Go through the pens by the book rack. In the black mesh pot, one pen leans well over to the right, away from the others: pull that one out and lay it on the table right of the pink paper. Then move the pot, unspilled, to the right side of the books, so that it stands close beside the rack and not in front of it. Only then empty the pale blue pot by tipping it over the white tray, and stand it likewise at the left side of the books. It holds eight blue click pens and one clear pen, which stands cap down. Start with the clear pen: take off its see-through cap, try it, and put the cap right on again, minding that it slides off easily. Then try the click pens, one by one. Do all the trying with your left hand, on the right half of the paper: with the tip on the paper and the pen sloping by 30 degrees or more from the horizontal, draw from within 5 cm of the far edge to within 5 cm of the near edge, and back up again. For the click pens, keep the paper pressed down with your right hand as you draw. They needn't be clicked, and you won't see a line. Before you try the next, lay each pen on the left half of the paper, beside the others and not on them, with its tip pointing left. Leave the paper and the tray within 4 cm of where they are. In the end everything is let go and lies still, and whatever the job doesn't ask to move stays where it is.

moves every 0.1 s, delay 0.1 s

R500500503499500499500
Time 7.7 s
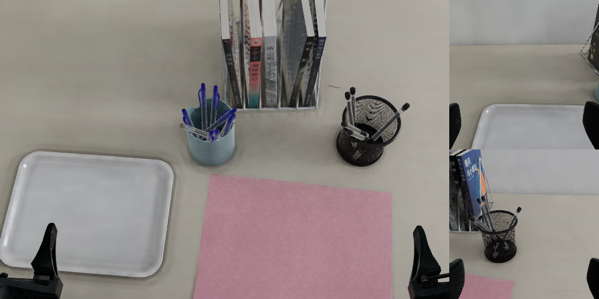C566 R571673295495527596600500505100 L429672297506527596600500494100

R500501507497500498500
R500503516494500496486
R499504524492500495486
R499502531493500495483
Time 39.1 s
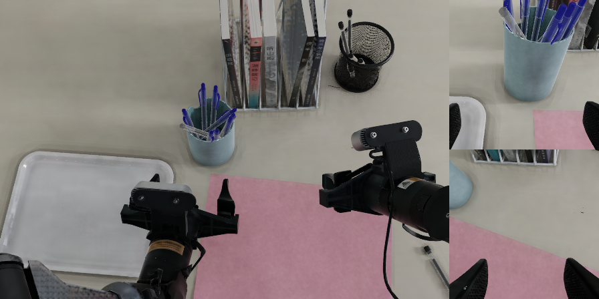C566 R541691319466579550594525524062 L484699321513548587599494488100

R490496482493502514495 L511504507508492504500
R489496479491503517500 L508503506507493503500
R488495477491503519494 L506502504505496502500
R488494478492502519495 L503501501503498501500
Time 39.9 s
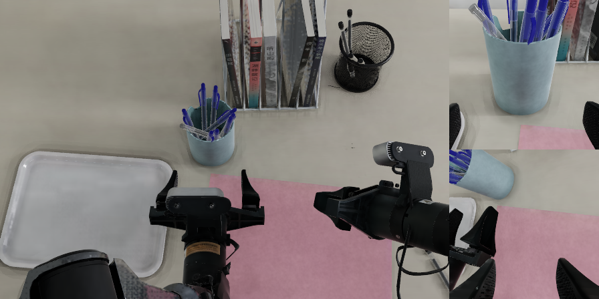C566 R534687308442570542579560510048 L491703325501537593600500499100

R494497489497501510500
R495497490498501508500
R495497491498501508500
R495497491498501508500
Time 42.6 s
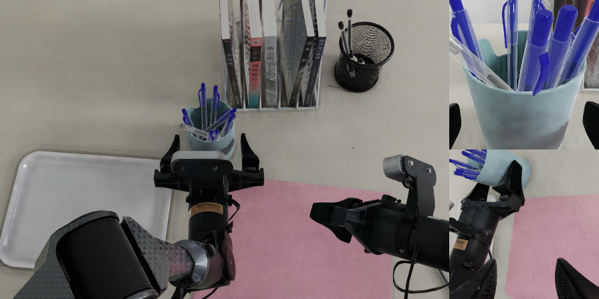C566 R531685304433562541569572504047 L491705342499531595600501501100

L501504508
L501504504
L501503502
L501503502
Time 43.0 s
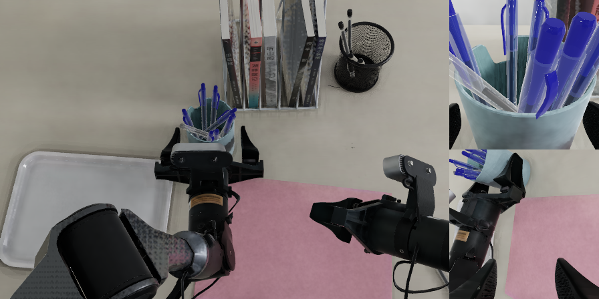C566 R531685304433562541569572504047 L491705345499530595600501501100

L501503502499501500492
L501502501499501500492
L500501501499501500485
L500500500499501500485
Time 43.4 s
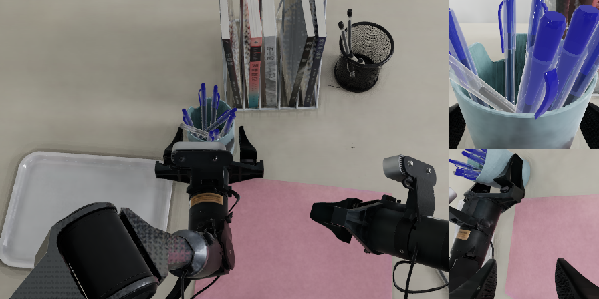C566 R531685304433562541569572504047 L491706345500531595600501500093

L500500500500500500485
L500499500500500500485
L500499500500500500485
L500499500500500500492
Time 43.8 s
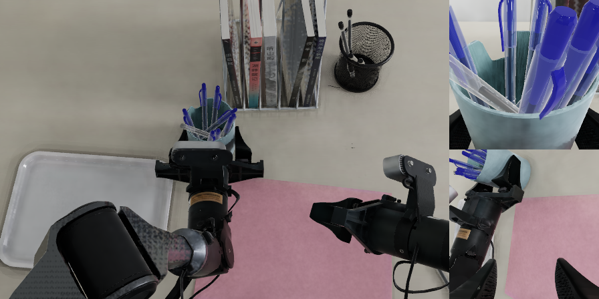C566 R531685304433562541569572504047 L491706346500532595600501499076

L500499500500500500492
L499495500500500500492
L499491500
L498484499
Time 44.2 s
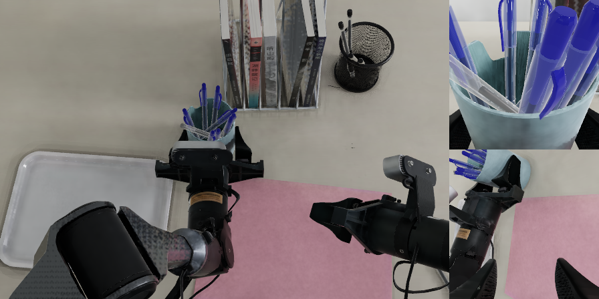C566 R531685304433562541569572504047 L491706345501533595600501499076

L497476499
L490475498499502503490
L485478497496504506490
L486486498497503506490
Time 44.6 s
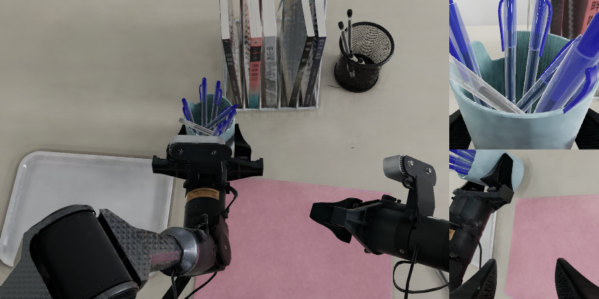C566 R531685304433562541569572504047 L490701345502535594600503497076

L493491500499502503490
L499493501
L501493501
L500493502
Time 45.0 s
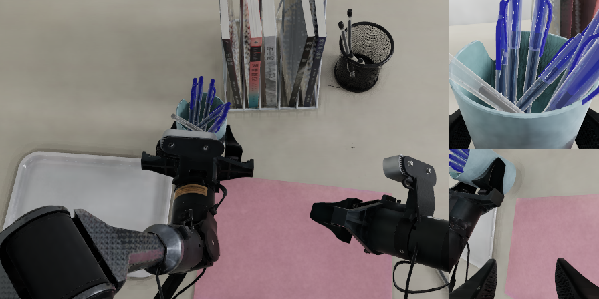C566 R531685304433562541569572504047 L488700344503539592600507494076

L500493502
L500493502
L499495501
L499497501
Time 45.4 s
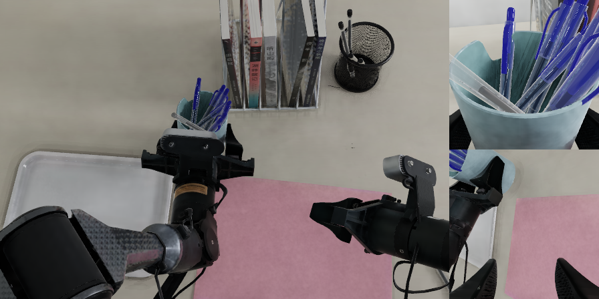C566 R531685304433562541569572504047 L488699344503538592600507494076

L499498501
L499498501
hold
hold
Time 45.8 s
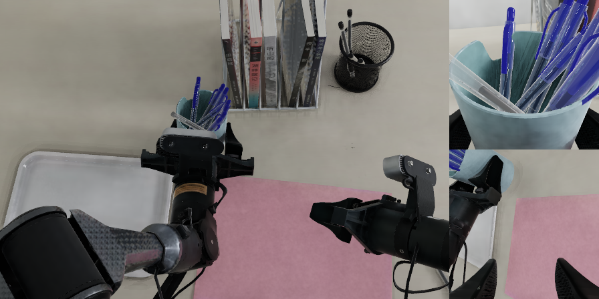C566 R531685304433562541569572504047 L488698344503537593600507494076

hold
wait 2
L490500497496505506490
L479499493492509511490
L471500490488513515490
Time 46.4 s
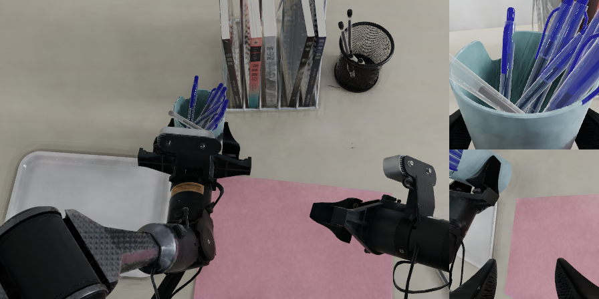C566 R531685304433562541569572504047 L486697344504538592599510492076

L469502488486514516490
L468504486486516516490
L468504485487516516490
L466504485487517516490
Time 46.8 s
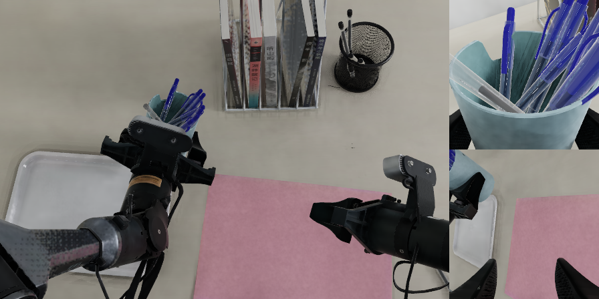C566 R531685304433562541569572504047 L474696341509550586594525476076

L466503484487517517490
L464503483488517517490
L464503483488517517490
L463503482488517517490
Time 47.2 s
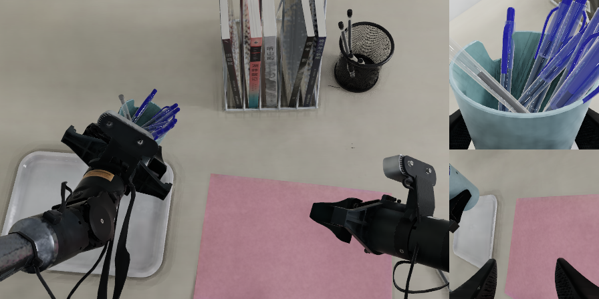C566 R531685304433562541569572504047 L460695337512562578582538457076

L463503482488518518490
L463503482488518518490
L463503482488517518490
L464502482488517517490
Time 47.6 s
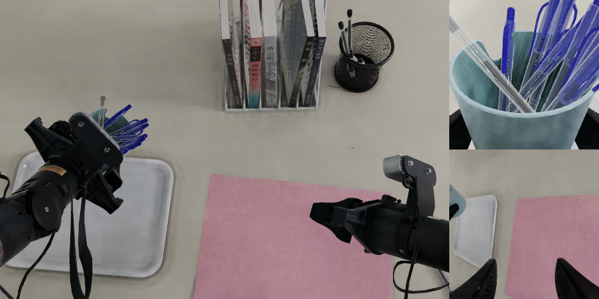C566 R531685304433562541569572504047 L446694333512572569563548439076

L465501483488517517490
L467499485488517516490
L467499486487516515490
L468499486486516514490
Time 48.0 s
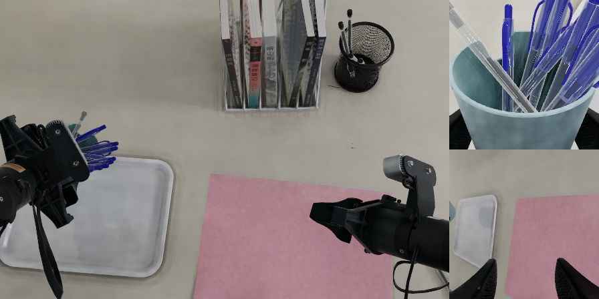C566 R531685304433562541569572504047 L433694329508581559541551424076

L468500485485516514490
L469500485484517513490
L470500484483516512490
L471501484482516511490
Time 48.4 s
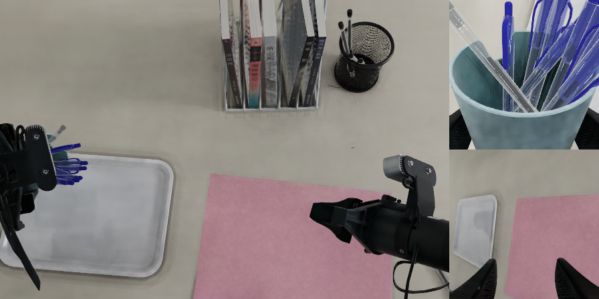C566 R531685304433562541569572504047 L420692325502588547517546413076

L472503484480516510490
L479503485482513511490
L485503487485511513490
L495502490491506515490
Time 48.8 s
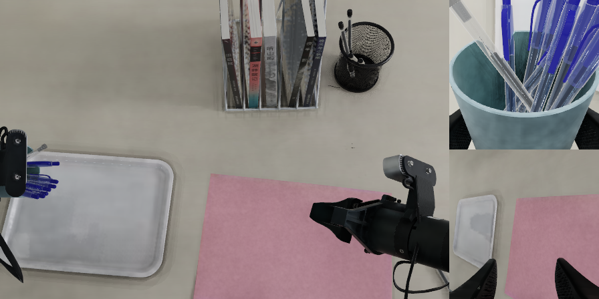C566 R531685304433562541569572504047 L410691322494594534497533406076

L502501493495502516490
L506501494497499517490
L506501493499497518490
L506500493499497519490
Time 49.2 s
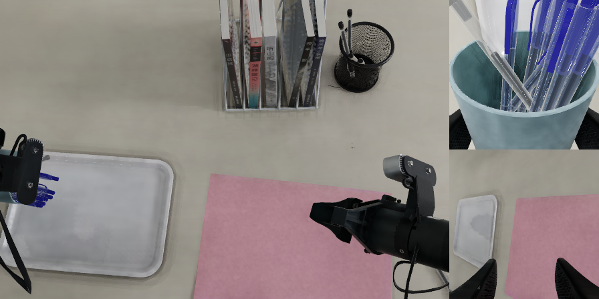C566 R531685304433562541569572504047 L410691322478592531485529405076

L505500492499496520490
L504498493500496522490
L503497493500496524490
L502496494500495525490
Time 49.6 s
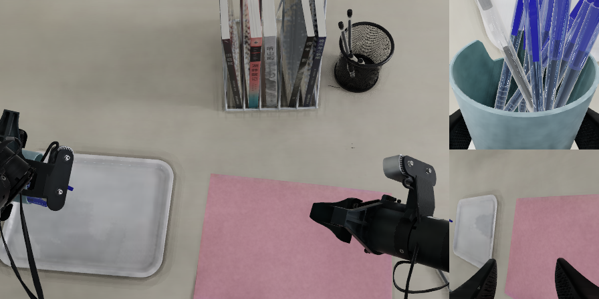C566 R531685304433562541569572504047 L414689322459584535479529407076

L502495495500495526490
L501494494500495525490
L500492495501495524490
L495492494501496519490
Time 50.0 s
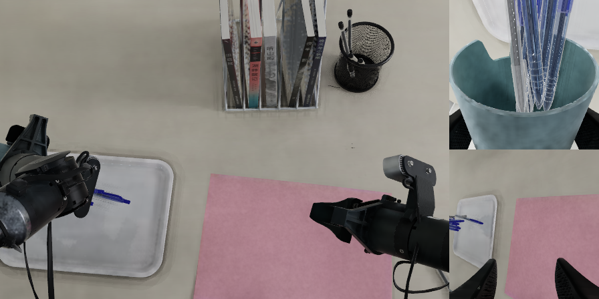C566 R531685304433562541569572504047 L417688322440571536473525407076

L490493494501496514490
L486494493500496509490
L484496491499496507490
L480497489498496506490
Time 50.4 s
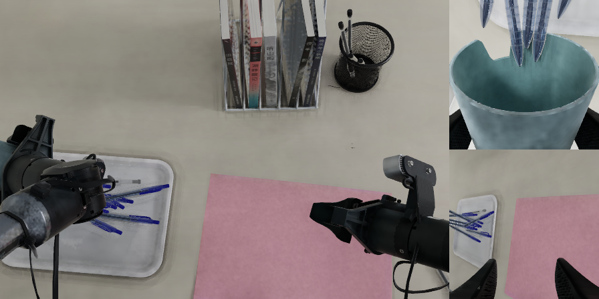C566 R531685304433562541569572504047 L417687322433564538471525408076

L477497490499496505490
L474496492499497505490
L475497495499498504490
L478497496498498504490
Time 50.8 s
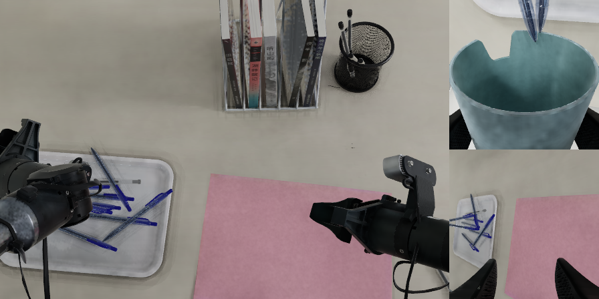C566 R531685304433562541569572504047 L411687321432563537472525407076

L481498496498498504490
L483498495498498504490
L487498495498498504490
L488498495498498504490
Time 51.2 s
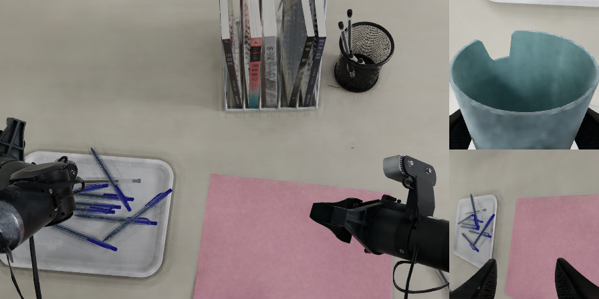C566 R531685304433562541569572504047 L406686321432563537472525407076

L487498495498498504490
L486498495498498503490
L486498495498498503490
L489498495498498504490
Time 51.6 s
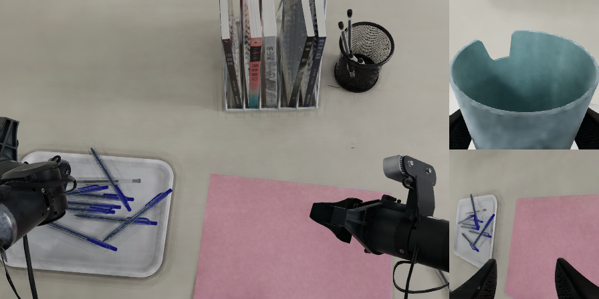C566 R531685304433562541569572504047 L404686321432563537472525407076

L492499495498498504490
L494499495498498504490
L494499494498498504490
L494499494498498503490
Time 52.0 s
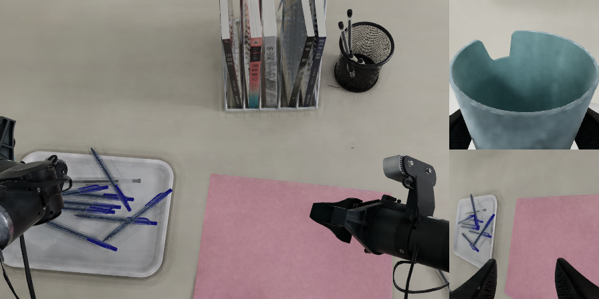C566 R531685304433562541569572504047 L403686321432563538472525407076

L494499494498498503490
L495499495498498503490
L495498495498498503490
L496499496499498502490
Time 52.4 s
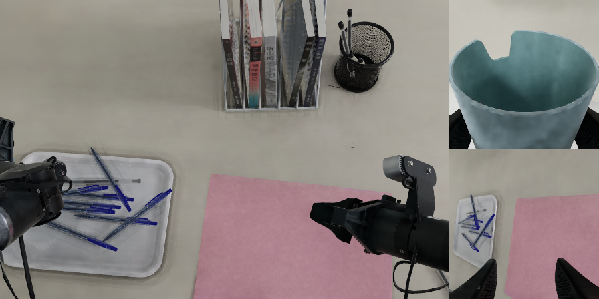C566 R531685304433562541569572504047 L403686321431562537472524407076

L498500498
hold
hold
hold
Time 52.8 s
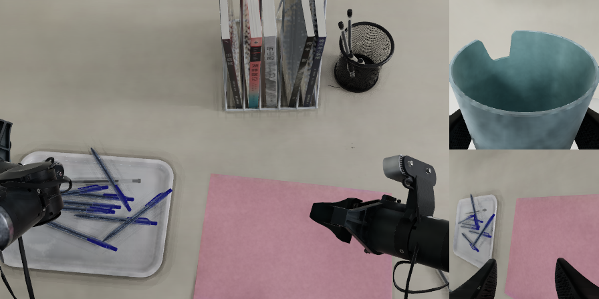C566 R531685304433562541569572504047 L402686320430561536472523407076

L503502501501500498490
L506503503503501495490
L514504508507502489490
L521506512511503483490
L527506516514503479490
L530506517515503477490
L532505518515503475490
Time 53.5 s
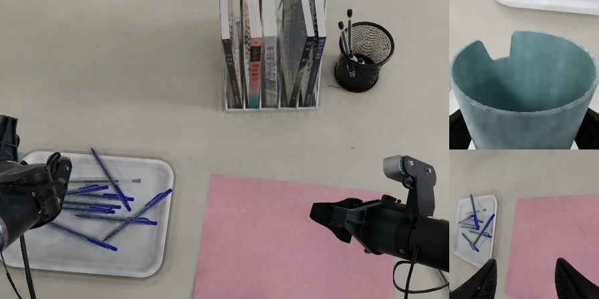C566 R531685304433562541569572504047 L406687323438566542473533409076

L533505518514502474490
L534504519513502474490
L535504520513501473490
L536504521512501473490
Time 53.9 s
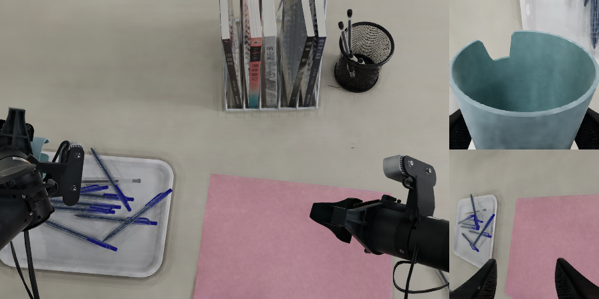C566 R531685304433562541569572504047 L416690329459574554483552416076

L537503521511501472490
L538503521510501472490
L539503521509501472490
L540503522507500471490
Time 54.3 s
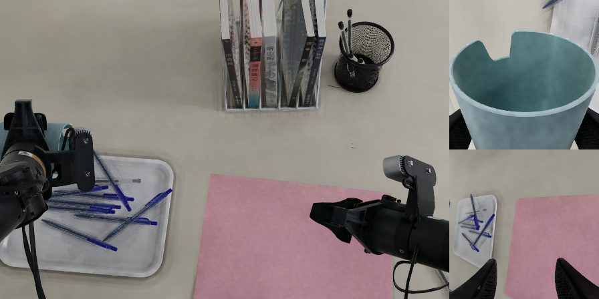C566 R531685303433562541569572504047 L426692334478576561499562422076

L539501523507500471490
L539499524506500471490
L540499523506499470490
L541498524505500471490
